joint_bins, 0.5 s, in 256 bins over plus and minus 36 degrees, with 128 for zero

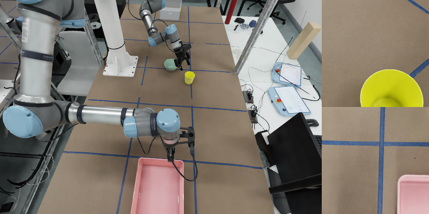R joints 92 -99 98 -82 136 3, 448 -819 224, 9 5 -99, 3 -100 -4, 88. L joints -27 -146 -70 -128 -88 -35, 542 -106 111, 44 -37 -82, -65 -76 0, 87. Camera 414 -1115 998, -4 57 -82, 100 7 0

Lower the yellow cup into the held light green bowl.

128 128 128 128 128 128 255 127 116 154 114 127 128 255
